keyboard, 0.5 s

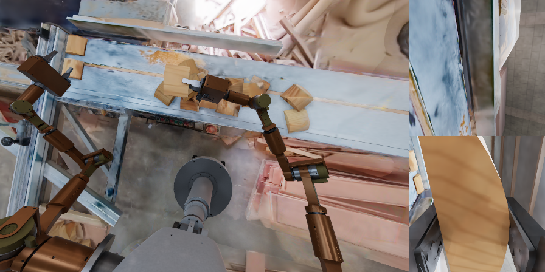R -114 525 211, -95 -20 24, 20 -98 0, 28. L -739 610 370, 19 40 89, 15 -91 38, 82. Base. Head 12 46. Camera 762, -8 100 2, 100 8 0

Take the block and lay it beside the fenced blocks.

R> d2 w2 x12 L> d293 r78 s25 i6 e34 l6 x2
